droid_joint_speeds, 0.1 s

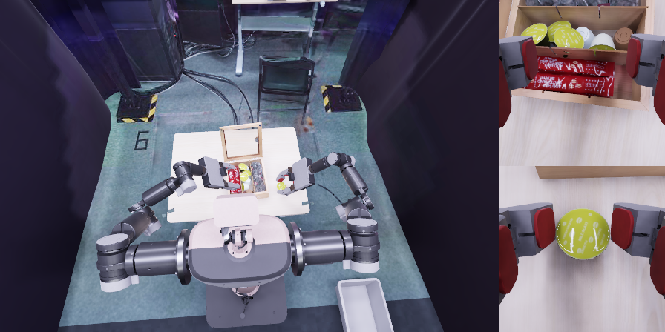R joints -59 72 -118 55 -120 69 -89, 450 -232 41, 8 50 -86, 100 -3 8, 48. L joints -124 -92 152 -93 -28 75 12, 468 22 148, 24 -50 -83, -97 -18 -17, 91. Camera -159 -17 1466, 47 -3 -88, -7 -100 0

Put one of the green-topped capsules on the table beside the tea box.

[0.12, 0.07, 0.03, -0.26, 0.05, 0.04, -0.14, 0.55, 0.00, 0.00, 0.00, 0.00, 0.00, 0.00, 0.00, 0.15]
